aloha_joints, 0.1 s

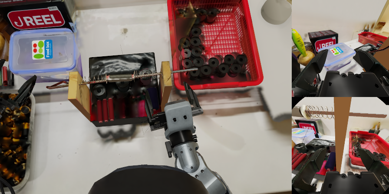R joints -12 -9 33 -39 10 39 -25, 296 -31 139, 96 23 -17, 24 -97 2, 81. L joints -10 54 27 10 -43 16 -51, 327 298 171, 88 -46 -14, -46 -89 1, 79. Camera 107 15 710, 29 0 -96, 1 -100 0
[-0.180, 0.939, 0.478, 0.167, -0.749, 0.278, -0.894, 0.96, -0.208, -0.159, 0.569, -0.686, 0.167, 0.678, -0.434, 0.99]

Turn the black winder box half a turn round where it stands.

[-0.180, 0.939, 0.478, 0.167, -0.749, 0.278, -0.894, 0.99, -0.093, -0.400, 0.395, -0.748, 0.327, 0.518, -0.121, 1.00]
